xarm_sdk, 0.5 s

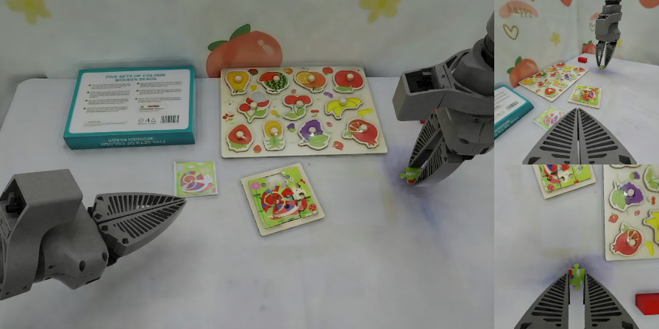R 583 -258 41, 0 0 -100, 100 -4 0, 26. L 503 115 99, 47 -74 -48, -84 -54 0, 0. Camera 256 45 584, 54 -5 -84, -4 -100 3
right.set_servo_cartesian([583.0, -257.9, 40.7, 179.9, -0.2, 87.8])
right.set_gripper_position(187)
left.set_servo_cartesian([502.9, 115.0, 98.6, -179.8, -61.2, -57.4])
left.set_gripper_position(0)

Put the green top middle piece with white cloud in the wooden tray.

right.set_servo_cartesian([583.0, -257.4, 42.1, 180.0, 0.0, 87.5])
right.set_gripper_position(170)
left.set_servo_cartesian([503.0, 114.9, 98.6, -179.8, -61.2, -57.4])
